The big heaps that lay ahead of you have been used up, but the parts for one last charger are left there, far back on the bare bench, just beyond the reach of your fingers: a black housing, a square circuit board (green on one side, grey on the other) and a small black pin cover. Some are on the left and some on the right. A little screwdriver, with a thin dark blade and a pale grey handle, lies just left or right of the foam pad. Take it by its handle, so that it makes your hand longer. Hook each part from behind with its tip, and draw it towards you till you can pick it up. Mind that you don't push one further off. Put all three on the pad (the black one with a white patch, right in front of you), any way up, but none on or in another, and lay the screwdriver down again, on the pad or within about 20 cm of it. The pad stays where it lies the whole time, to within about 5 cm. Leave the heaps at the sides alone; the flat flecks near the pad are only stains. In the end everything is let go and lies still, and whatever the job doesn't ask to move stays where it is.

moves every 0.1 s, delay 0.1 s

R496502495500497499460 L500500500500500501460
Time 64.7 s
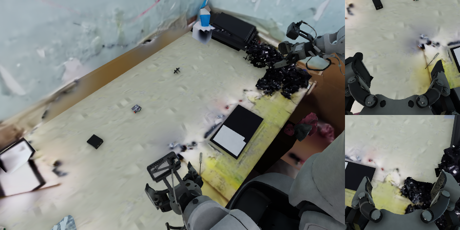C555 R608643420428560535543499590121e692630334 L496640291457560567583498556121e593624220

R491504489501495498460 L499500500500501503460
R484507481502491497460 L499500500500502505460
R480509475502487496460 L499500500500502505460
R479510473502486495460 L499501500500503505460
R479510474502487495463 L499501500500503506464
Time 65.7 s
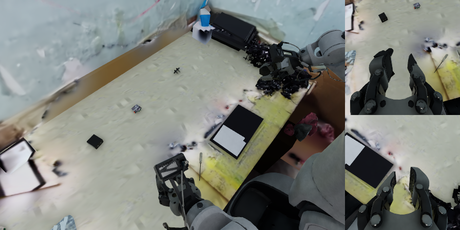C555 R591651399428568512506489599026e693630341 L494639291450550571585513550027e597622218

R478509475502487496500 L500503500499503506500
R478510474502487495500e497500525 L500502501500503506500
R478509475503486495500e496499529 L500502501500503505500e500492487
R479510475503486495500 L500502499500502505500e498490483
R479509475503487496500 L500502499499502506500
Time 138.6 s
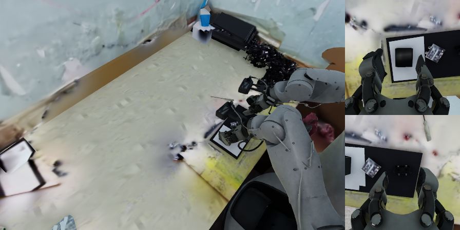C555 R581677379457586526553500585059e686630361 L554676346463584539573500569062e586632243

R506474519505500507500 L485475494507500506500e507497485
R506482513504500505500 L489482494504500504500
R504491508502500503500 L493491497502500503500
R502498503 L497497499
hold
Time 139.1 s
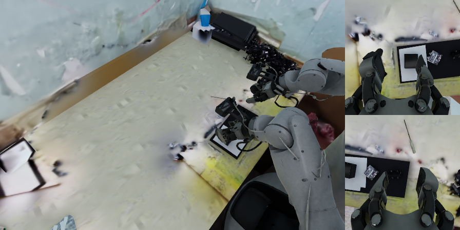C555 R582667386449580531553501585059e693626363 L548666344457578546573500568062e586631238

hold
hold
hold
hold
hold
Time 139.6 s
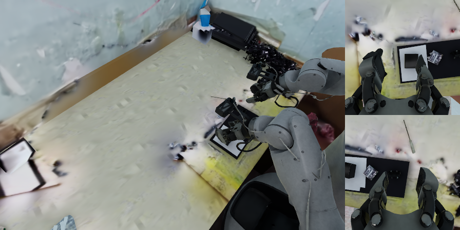C555 R583667386449580532553501585059e693626363 L548666344457577546573500568062e586631237

hold
hold
hold
hold
hold
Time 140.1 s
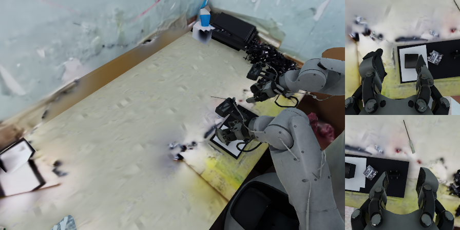C555 R583667386449580532553501585059e693626363 L548666344457577546573500568062e586631237

hold
hold
hold
hold
hold
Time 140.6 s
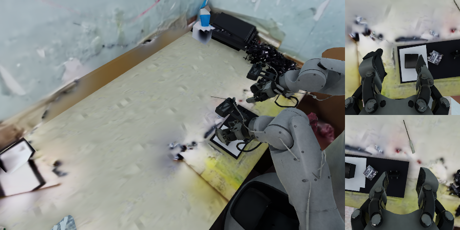C555 R583667386449580532553501585059e693626363 L548666344457577546573500568062e586631237

done
